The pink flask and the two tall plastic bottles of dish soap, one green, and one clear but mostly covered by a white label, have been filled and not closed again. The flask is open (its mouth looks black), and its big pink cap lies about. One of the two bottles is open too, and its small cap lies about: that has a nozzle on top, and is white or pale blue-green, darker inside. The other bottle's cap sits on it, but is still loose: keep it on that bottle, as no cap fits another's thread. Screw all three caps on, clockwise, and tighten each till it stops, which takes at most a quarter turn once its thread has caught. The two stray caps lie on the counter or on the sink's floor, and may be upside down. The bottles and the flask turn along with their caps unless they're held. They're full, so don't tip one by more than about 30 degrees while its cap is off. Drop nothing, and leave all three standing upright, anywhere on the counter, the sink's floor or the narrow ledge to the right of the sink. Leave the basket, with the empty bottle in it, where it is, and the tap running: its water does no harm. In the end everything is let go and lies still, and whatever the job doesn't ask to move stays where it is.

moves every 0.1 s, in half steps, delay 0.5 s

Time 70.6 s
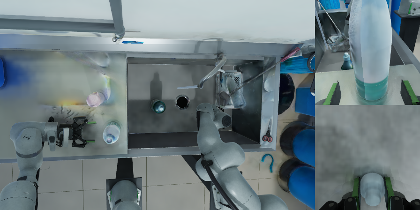C600 R646875197500600500526500597035e601712165 L465764192597521491491500400086e433660127

R406366502498490500490e448364461
R414382491496490502490
R399380484494488502490
R397380482494484502490
R391374485494480502490
R380366491494478502490
R413392485494482502490
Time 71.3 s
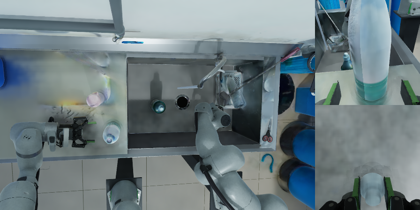C600 R638865202501600503523497597035e597705162 L465764192597521491491500400086e433659127

R415388485494482502490
R417384489494478500490
R406374496494476500490
R392364497494472502490e502380432
R384360493494470502490e506380428
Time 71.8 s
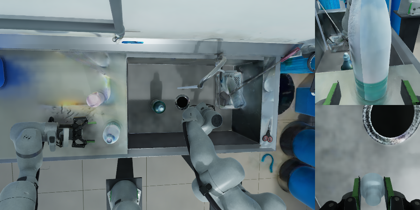C600 R616849205500600503513497599035e589690153 L465764192597521491491500400086e433659127

R388358489492470502490
R394358490492470502490
R400358492492468502490
R406360492494468502490
R408362492494466502490
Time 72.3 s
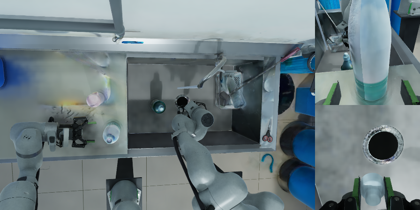C600 R597832210501600503498497600035e585677142 L465764192597521491491500400086e433659127

R406364496494466502490
R404364498494466502490e546420471
R404362502494464500490e547426479
R406362502494464500490
R408358502494464502490
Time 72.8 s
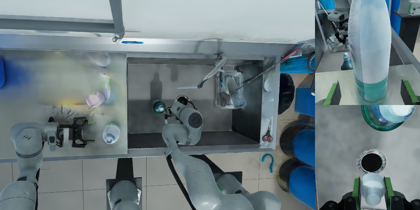C600 R575810212501600503479497598035e585664130 L465764192597521491491500400086e433659127

R410358501496464500490
R412358499496464500490
R414360495498464498490
R414360493498464498490
R417360489498464498490e536464504
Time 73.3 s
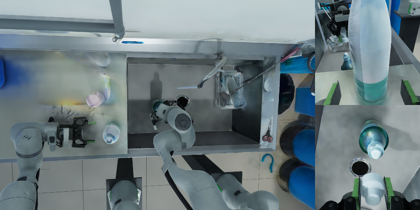C600 R553788214500600502458499591035e588655124 L465764192597521491491500400086e433659127

R419358487498462496490e534470508
R419358483500464498490
R419358481500466498490
R421362475500468498490
R422364471500468498490
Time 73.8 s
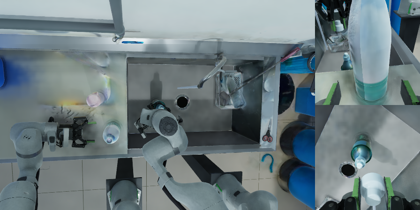C600 R532765213499600501439499579035e591650120 L465764192597521491491500400086e433659127

R422368463500468498490
R422372457500470498490
R432388460502474496490
R442404468504478496490
R455428479506484494490e491516519
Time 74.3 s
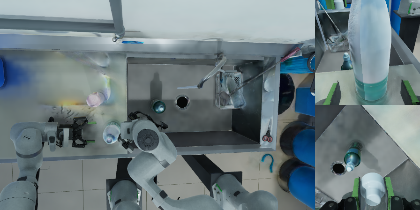C600 R512742205499600500425499566035e592648119 L465764192597521491491500400086e433659127

R467446490506488494490
R474456496506492494490
R491466513504496496490
R497468522506498496490
R499470524506500496490
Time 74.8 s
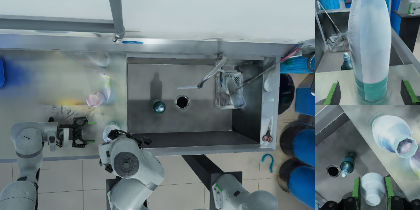C600 R496724192498600498415499553035e591650119 L465764192597521491491500400086e433659127

R499468522504500496490
R499468522
R499470522
R499472524
R501472524
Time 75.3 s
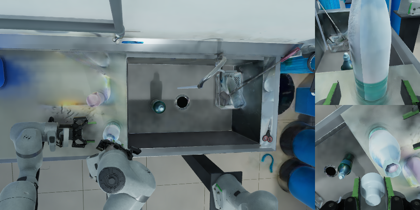C600 R489720187499600498413500550035e588653119 L465764192597521491491500400086e433659127

R501472524
R504474526
R510474529
R514476531
R516476531
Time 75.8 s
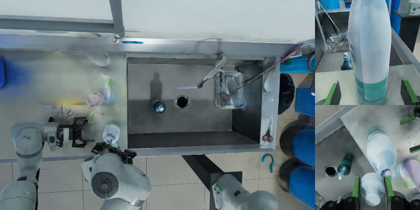C600 R486719185500600498413501549035e586655120 L465764192597521491491500400086e433659127

R516476529
R516478529
R517480525
R513486517
R508492506
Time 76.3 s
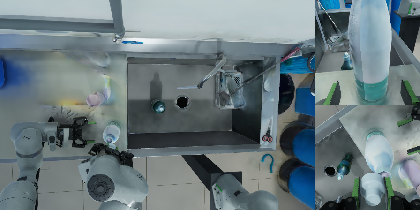C600 R485718185500600499413501549035e585657121 L465763192597521491491500400086e433659127

R504496496
R502498492
R502498494
R502498496
R504496496
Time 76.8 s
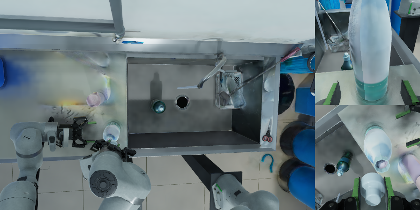C600 R486716189500600500414500550035e586657123 L465763192597521491491500400086e433659127

R504498496
R502500496
R502502496
R502502498
R502504498
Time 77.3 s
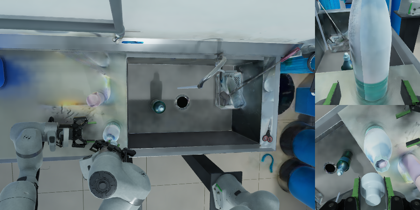C600 R486716189500600500413500550035e586657123 L465763192597521491491500400086e433659127

R502502498
R502502500
hold
hold
hold
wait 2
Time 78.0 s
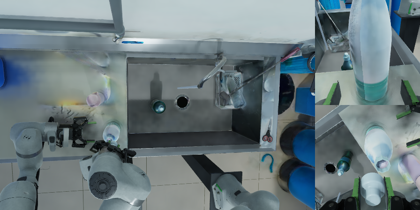C600 R486716188500600500413501550035e586658123 L465763192597521491491500400086e433659127

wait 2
R496504502
R492508504
R475524509 L516502499
R459540516 L530502496
R459538516 L559502492e505486486
R461532514 L583502489e511476485
R469526512 L593500488
R477518509 L591496485
R482512507 L561494484
R484518505 L547492483500500508500
R484528505 L539492484502500508500e515470477
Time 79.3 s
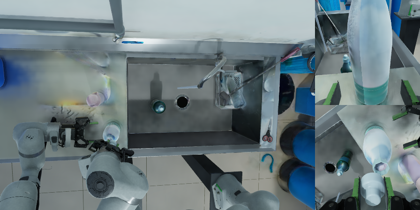C600 R484719189502600501413501550035e584660124 L471764191598519491491500400086e433659126

R482538505 L527492488502500508500e510474475
R482544505496500506490 L519492489502500508500
R482546505496500506490 L507494488500500508500
R484542503496500506490 L503496490500500508500
R484536499 L503498490499502510500
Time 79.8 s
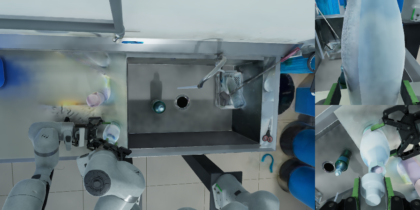C600 R484721189502600502413501550035e583662124 L483765191598517491491500400086e434658126

R486536497 L503498490499502510500e499488478
R484534497 L503498490498502508500e497492476
R484532497 L499498488498504508500
R484526497 L497500488498504504500
R486522497 L496504492
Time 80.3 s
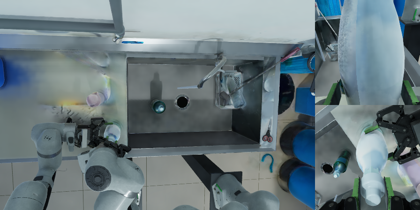C600 R483726190502600502414501551035e583662124 L485764191598517493492501400086e434657123

R488522497 L498504498
R490520497
R492520498
R492520498 L500502504500500500460
R492520498 L500502504500500500460
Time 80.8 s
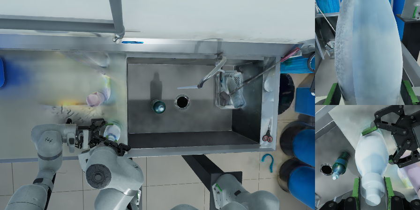C600 R483729190501600502414500551035e583662124 L486763189598520492492500400086e434656121

R494520500 L500502504500500500460
R496518502 L504500500500500498460
R496518502 L504500500500500498460
R496518502 L504500500500500498460
R496518502
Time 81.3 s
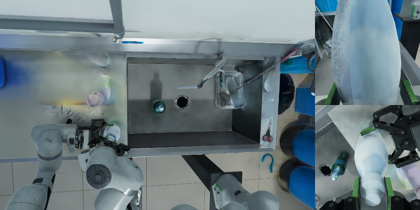C600 R482729190500600501414500551035e583662124 L485764189597522491491500400070e434656121

R496518502
R496518502
R496518502
R496518502
R496518502
R496518502
R496518502
R496518502
R496518502
R496518502
R496518502
R496518502
R496518502
R496518502
R496518502
R496518502
R496518502498544500490
R496518502498592502490
R496518502498630500490
R496518502498646500490
R496518502500604498490
R496516502500560498490
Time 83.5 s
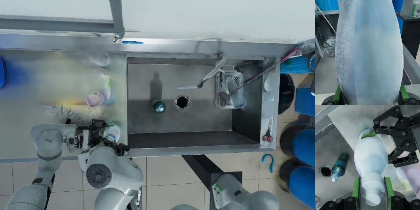C600 R482729190500600501416500554035e582662123 L485764189597522491491500400070e434656121

R494512502502526498490
R494510502500512498490
R494510502500506498490
R494510502
R494510502
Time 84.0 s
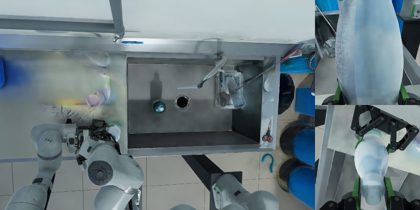C600 R482730190500600500472500596035e582663123 L485764189597521491491500400070e434656121

R492510502
R492508502
R492508502
R492508502
R492508502
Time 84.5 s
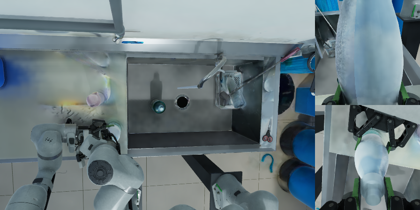C600 R483730190500600499477501597035e582663122 L486764189597521491491500400070e433656121

R492508502
R492508502502526500490
R492508502502554498490
R494508502502576498490
R494506502502584498490
R494506502500588498490
R492506502500588500490
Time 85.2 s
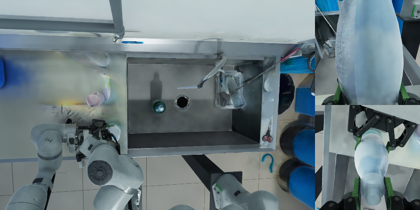C600 R483730190500600500480500598035e581664122 L486764189597521491491500400070e433656121

R492506502500588500490
R492506502502590498490
R492506502502590498490
R492506502502590498490
R492506500502588498490
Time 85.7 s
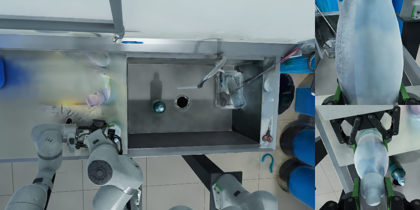C600 R483731190500600499533501594035e581664121 L486763189597521491491500400070e433656121

R492506500502588498490e496510508
R490506499500590500490e498510508
R490506499500590500490
R490506499500564500490
R490506499500538500490
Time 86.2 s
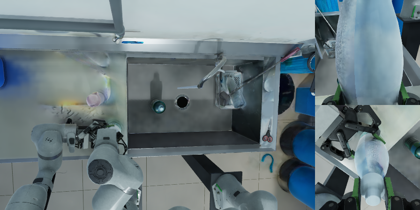C600 R483731190500600500581500559035e580665120 L486763189598520491491500400070e433656121

R490506501500520500490
R490506501500512500490
R490506501500508502490
R488506501500508502490
R488506501500506502490
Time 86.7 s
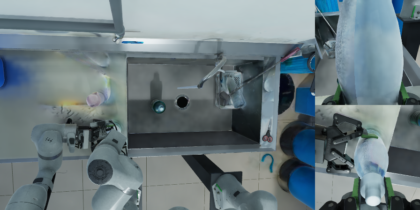C600 R483731190501600500598499518035e580665120 L486763189598520491491500400070e433656121

R488506501
R488506501
R488506501
R490506501
R490506501
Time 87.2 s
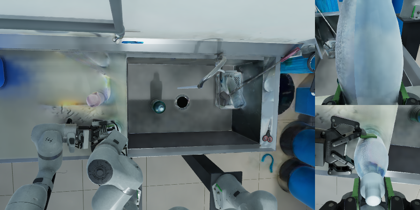C600 R483731190501600500599499514035e580665120 L486763189598520491491500400070e433656121

R490504501
R490504501500526502490
R490504501500550502490
R490504501500570502490
R490504499500578500490
R488504497500556500490
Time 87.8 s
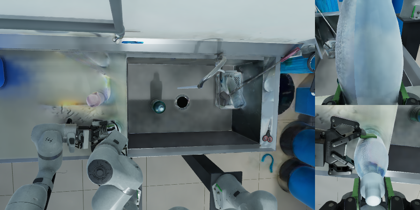C600 R483731190501600500599499513035e580665120 L486763189598520491491500400070e433656121

R488504495502530500490
R488504493502512500490
R488504493
R488504493
R488504493
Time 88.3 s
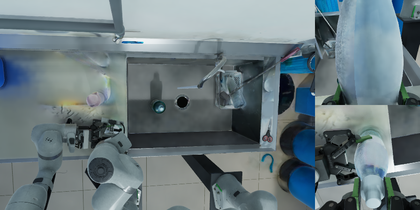C600 R483731191501600499597499476035e579666120 L486764189598520491491500400070e433656121

R488504493
R488504493
R488504493
R489504491
R488504493
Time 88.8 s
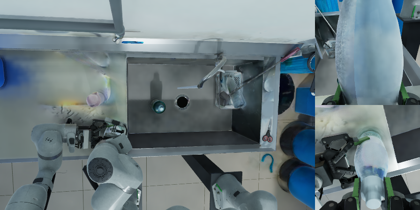C600 R483731191501600500596499471034e579666120 L486764189598520491491500400070e433656121

R488504493
R489504491
R488504493500500502528 L498500500500500500518
R489504491500500502528 L498500500500500500518
R489504491500500502528 L498500500500500500518
R490500495502498500521 L498500500500500500512
R494490500504496500509 L498496498
R498480504 L498496498
R502480504 L498496498
R504484504 L498496498
R506492500 L498496498
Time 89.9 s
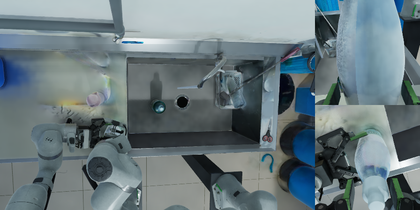C600 R482734189501600499595499470062e579667120 L486764190597521491491500400088e433656121

R506496498 L498496498
R506498496 L498496498
R506498496 L498496498
R506484496 L480496499
R506470496 L462494502
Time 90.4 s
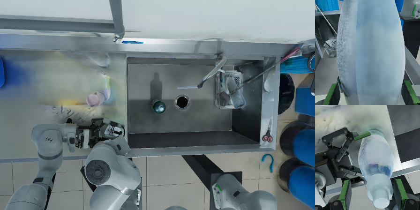C600 R481732190500600501595500470062e578668120 L486764190597521491491500400088e433656121

R512444493 L442494504
R518428493 L434494506
R520424495 L436498504
R522434495 L448502501
R526456494 L454504501
R531476492 L460506502e471534486
R535490490 L464508502e471536486
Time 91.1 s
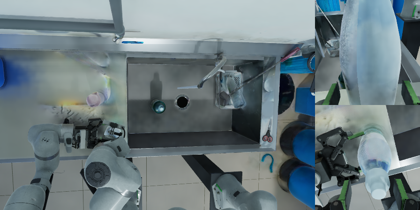C600 R481726189500600500596500471062e579666120 L480763190598520493493500400088e433656121

R537498486 L468508502
R535500488 L472506502
R533500490 L474504502
R531498492 L474504502
R530498494 L474504502
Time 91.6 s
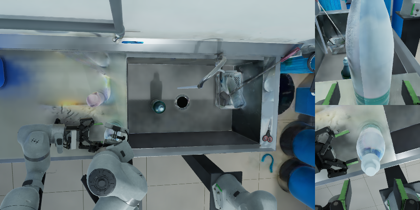C600 R484717187499600499596501471062e582661119 L472762190597522492492501400088e432657120

R526500496 L478504501
R520502497 L484506499
R516504501 L488506497
R514504503 L490508497
R512504505 L492508496
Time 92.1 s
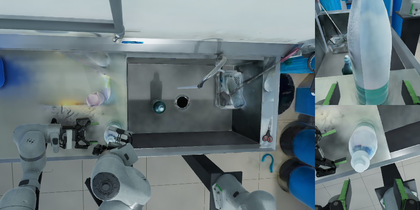C600 R488716185500600498596500471062e583657115 L468762191597521493492501400088e430660119

R508502502 L492506500
R506500498 L496502502
hold
hold
hold
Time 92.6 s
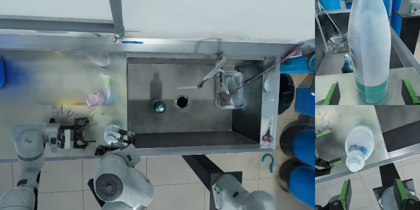C600 R490716185500600499596499471062e585655113 L467762191597521492491500400088e430661119

hold
hold
hold
hold
hold
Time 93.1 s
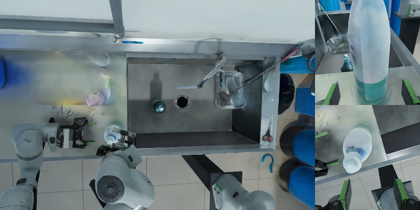C600 R491716185501600500596499471062e585654112 L466763191598520492491500400088e428663118

hold
hold
hold
hold
hold
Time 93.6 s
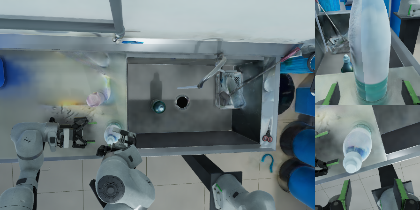C600 R491716185501600500596499471062e586654112 L466763191598520491491500400088e428663118

hold
hold
hold
hold
hold
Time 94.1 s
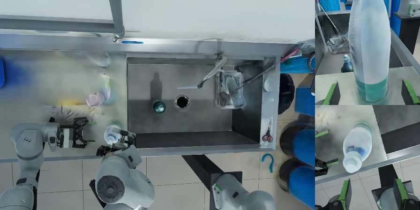C600 R490716184501600500596499471062e586654112 L466763191598520491491500400088e428663118

hold
hold
hold
hold
hold
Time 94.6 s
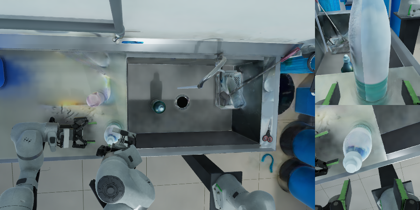C600 R490716184501600500596499471062e586654112 L466763191598520491491500400088e428663118

done
